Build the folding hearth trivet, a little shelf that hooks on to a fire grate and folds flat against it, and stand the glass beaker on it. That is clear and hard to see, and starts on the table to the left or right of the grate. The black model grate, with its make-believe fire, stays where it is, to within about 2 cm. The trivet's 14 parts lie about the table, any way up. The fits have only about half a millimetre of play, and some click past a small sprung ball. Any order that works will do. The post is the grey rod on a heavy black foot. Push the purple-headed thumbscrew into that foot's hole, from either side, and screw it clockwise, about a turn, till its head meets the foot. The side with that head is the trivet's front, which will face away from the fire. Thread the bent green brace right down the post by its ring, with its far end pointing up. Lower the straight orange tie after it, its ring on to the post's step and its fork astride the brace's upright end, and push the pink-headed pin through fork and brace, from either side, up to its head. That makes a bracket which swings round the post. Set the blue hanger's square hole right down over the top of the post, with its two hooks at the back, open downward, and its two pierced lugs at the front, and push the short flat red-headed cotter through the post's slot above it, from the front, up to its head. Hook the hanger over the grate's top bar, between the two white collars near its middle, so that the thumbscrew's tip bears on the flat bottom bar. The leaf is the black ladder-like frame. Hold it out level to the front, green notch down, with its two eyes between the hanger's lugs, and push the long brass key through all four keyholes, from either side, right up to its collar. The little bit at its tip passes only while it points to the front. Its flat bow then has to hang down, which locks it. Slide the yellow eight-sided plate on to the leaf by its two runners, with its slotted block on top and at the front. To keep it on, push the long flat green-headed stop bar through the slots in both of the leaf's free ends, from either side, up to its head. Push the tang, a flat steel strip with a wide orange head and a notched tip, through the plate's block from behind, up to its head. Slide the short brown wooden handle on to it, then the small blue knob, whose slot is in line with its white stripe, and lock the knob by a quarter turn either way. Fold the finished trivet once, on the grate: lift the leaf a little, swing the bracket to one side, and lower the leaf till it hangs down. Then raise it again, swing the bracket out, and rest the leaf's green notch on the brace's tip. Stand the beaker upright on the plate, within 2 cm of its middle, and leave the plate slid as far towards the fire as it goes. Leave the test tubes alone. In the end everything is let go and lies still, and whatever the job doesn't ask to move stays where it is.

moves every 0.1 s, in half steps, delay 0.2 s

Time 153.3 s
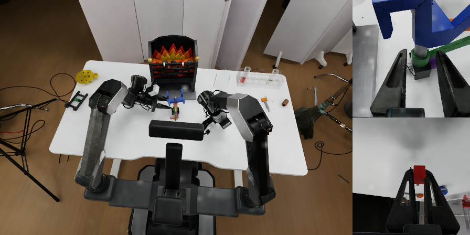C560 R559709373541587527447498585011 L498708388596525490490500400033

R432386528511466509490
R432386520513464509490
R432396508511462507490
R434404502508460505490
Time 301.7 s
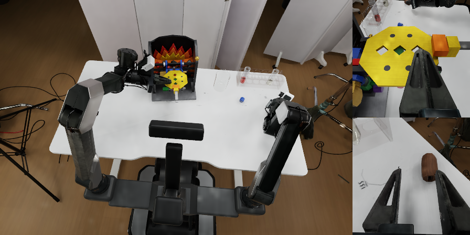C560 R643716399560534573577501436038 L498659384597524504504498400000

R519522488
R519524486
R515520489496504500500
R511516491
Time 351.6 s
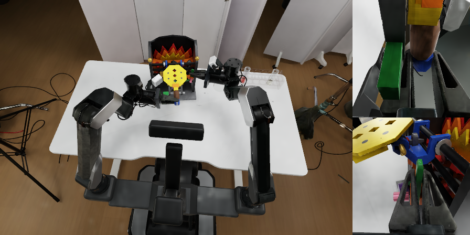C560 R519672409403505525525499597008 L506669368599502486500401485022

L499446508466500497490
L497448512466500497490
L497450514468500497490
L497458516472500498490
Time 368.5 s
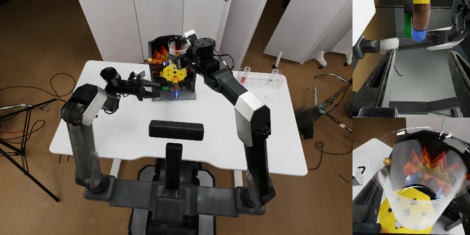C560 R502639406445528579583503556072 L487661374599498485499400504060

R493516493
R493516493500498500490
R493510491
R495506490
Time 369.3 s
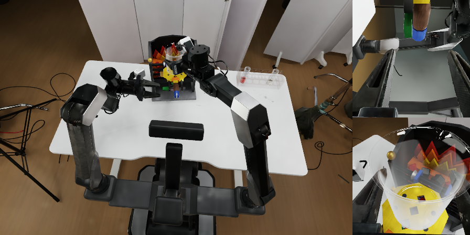C560 R500645405445529578582503557072 L487661374599498485499400504060

R498492496
R498492496
R498494496
R500496496
R500496498
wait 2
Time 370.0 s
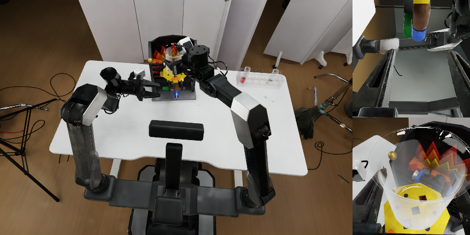C560 R500644405444528578582503557072 L487661374599498485499400504060

hold
R500506498
R499512494500498498490
R499514494
R500510496
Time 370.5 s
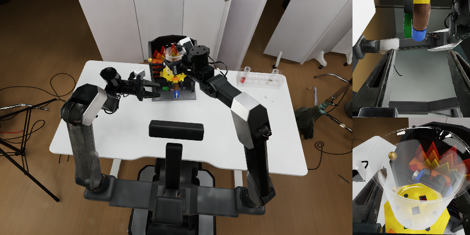C560 R500646404444528578582503557072 L487661374599498485499400504060

R500508498
R500510498
R500512498
R500508498
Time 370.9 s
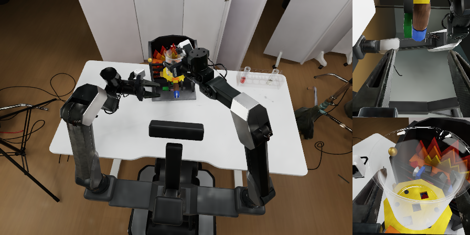C560 R500647404444528578582503557072 L487661374599498485499400504060

R500506498
R500506500
R500506500
R500506500
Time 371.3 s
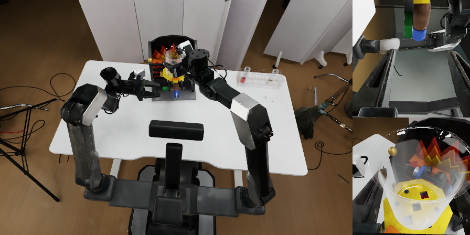C560 R500647404444527578582502558072 L487661374599498485499400504060

R500506500
R500506500
R500504500
R500504500
hold
R500502500500500498522
R500500500500500500522
R511492485500500500519
R521484470
R529478461
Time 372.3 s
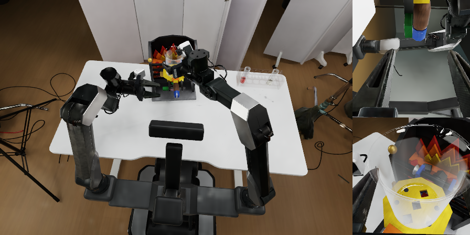C560 R500649403444529578582502558093 L487661374599498485499400504060

R527472465
R522480472
R513488483
R511490487
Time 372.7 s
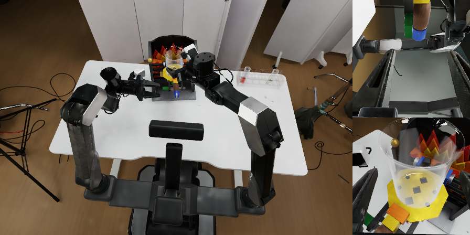C560 R505646396444529578582502558093 L487661374599498485499400504060

R511490489
R511490487
R511488487
R511488489
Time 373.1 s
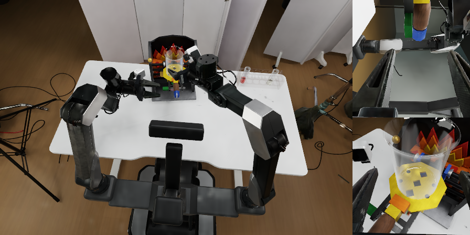C560 R506645394444529578582502558093 L487661374599498485499400504060

R509488489
R507490491
R506494495
R502494500
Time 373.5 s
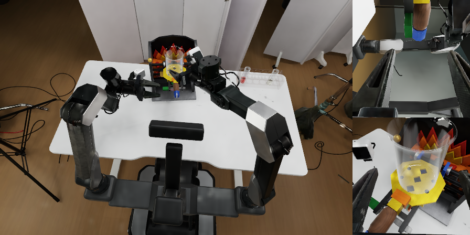C560 R508644392444529578581502558093 L487661374599498485499400504060

R502494502
R502494502
R502494502
R502494502
R500494502
R500496500
R500498500
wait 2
L502502498510498499493
L504504498520496500493
L506508497528494500486
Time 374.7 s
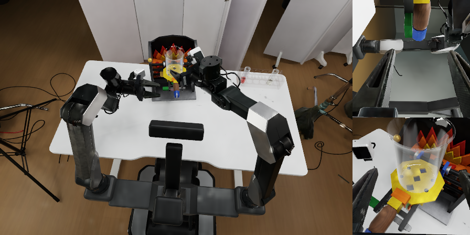C560 R508644392444529578581502558093 L487662374599499486498400499056

L504510498532492501489
L504516500534492501484
L502516500530494501489
L502518502532494503485
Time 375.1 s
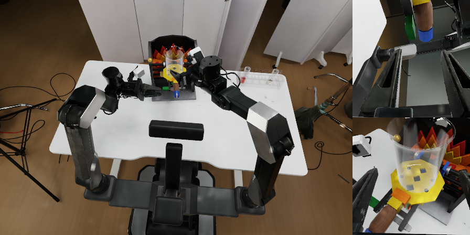C560 R508644392444529578581502558093 L488664374600502490499403474037

L503520506534494503490
L503520508532496501486
L503524510532496501491
L503524512532496503488
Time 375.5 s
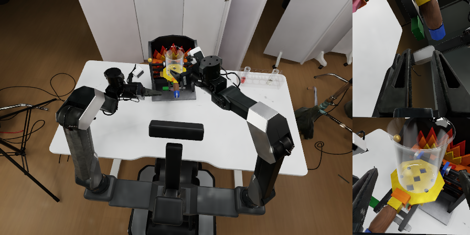C560 R508644392444529578581502558093 L488667374600504494501412453021

L503522514532496503492
L501518516534496501488
L504516518536496501492
L504518522536496501500
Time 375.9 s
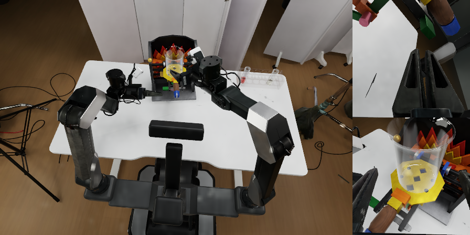C560 R508644392444529578581502558093 L489670376600506498503427432000

L502518524536496499500
L502518526536496499500
L500518526534496499500
L500518526534496499500
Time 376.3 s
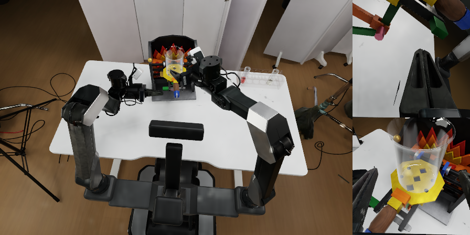C560 R508644392444529578581502558093 L490674380600506502505450414000

L500516528536494499500
L499518530536494499500
L498516528534496499500
L498512520520496498500
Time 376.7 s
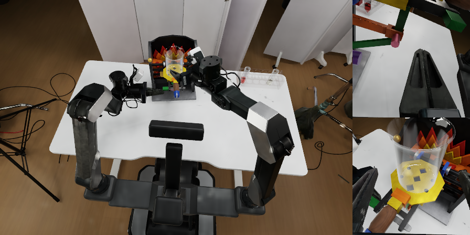C560 R508644392444529578581502558093 L490676384600504505506471404000

L497508516516496499500
L497508516520496498500
L498510518522496498500
L497510516516496499500
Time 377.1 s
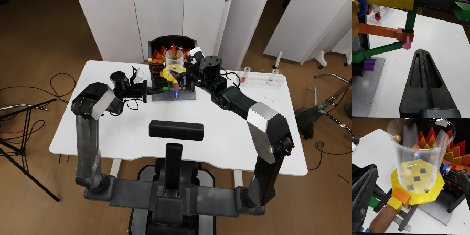C560 R508644392444529578581502558093 L490678387600502507507486401000

L497508516516496499500
L498508518520496498500
L497508514514496499500
L497506510
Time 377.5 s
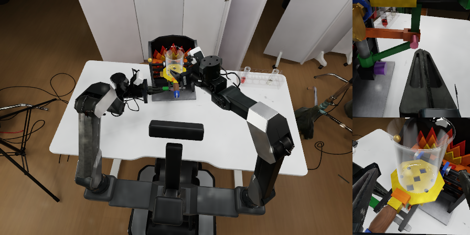C560 R508644392444529578581502558093 L490679389600500508508499400000

L497502506
L496502504
L496500504
L497502506
L498502504
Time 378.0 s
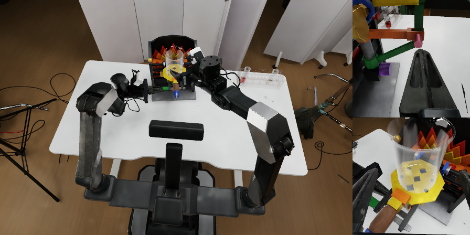C560 R508644392444529578581502558093 L490680390600499509509501400000

hold
hold
hold
L510500501
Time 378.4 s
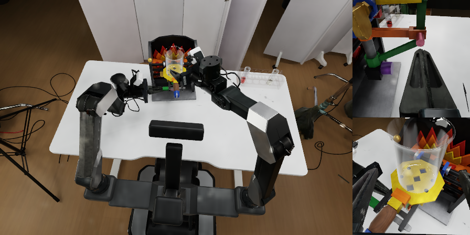C560 R508644392444529578581502558093 L490680390600499510510501400000

L520500500498500500500
L524502498
L522502494496504500500
L518502496
L518502498
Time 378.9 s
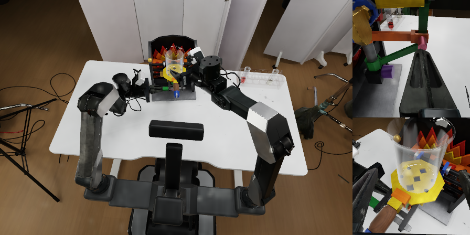C560 R508644392444529578581502558093 L493680391599499510510501401000

L518502498
L516502497
L514500497
L512500497
